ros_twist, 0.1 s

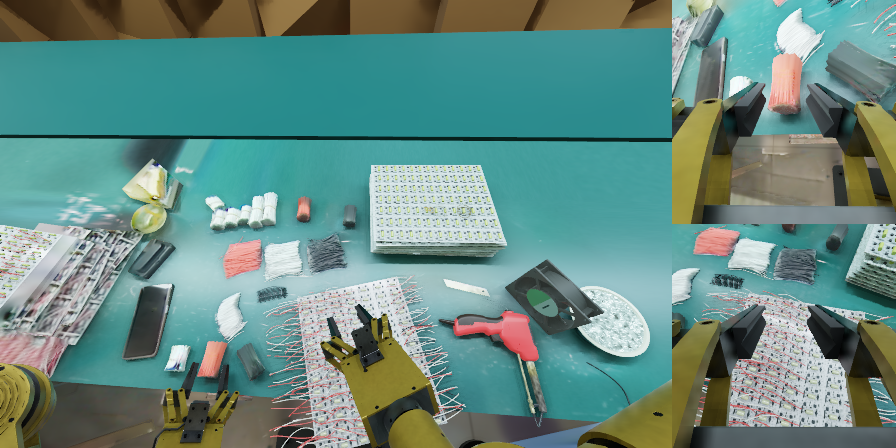R 414 -48 111, 60 30 -74, 44 -90 0, 44. L 315 218 37, 65 33 -68, 2 -91 -42, 44. Camera 296 -59 626, 53 7 -84, 6 -100 -4

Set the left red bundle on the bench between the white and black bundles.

right_twist: {linear: {x: 0.000, y: 0.000, z: 0.000}, angular: {x: 0.00, y: 0.00, z: 0.00}}
right_gripper: {position: 0.046}
left_twist: {linear: {x: 0.014, y: 0.002, z: 0.051}, angular: {x: 0.00, y: 0.00, z: 0.00}}
left_gripper: {position: 0.046}
